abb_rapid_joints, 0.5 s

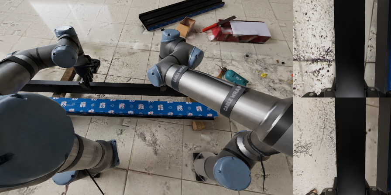R joints -49 -103 -105 -75 102 129, 417 -73 134, -29 1 -96, -96 0 29, 36. L joints -71 -94 -112 -79 96 107, 416 357 141, -30 0 -95, -95 -1 30, 36. Camera 72 11 774, 41 1 -91, 3 -100 0
T_ROB_R: MoveAbsJ [-48.8,-102.9,-104.5,-75.0,101.6,129.3], vmax, fine, tool0;
T_ROB_R: g_MoveTo 36.4;
T_ROB_L: MoveAbsJ [-71.3,-94.4,-112.4,-79.5,96.0,107.1], vmax, fine, tool0;
T_ROB_L: g_MoveTo 36.4;

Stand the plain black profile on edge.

T_ROB_R: MoveAbsJ [-43.1,-95.8,-116.4,-56.9,90.7,136.6], vmax, fine, tool0;
T_ROB_R: g_MoveTo 0.3;
T_ROB_L: MoveAbsJ [-68.3,-85.4,-125.6,-58.5,91.1,111.2], vmax, fine, tool0;
T_ROB_L: g_MoveTo 0.0;
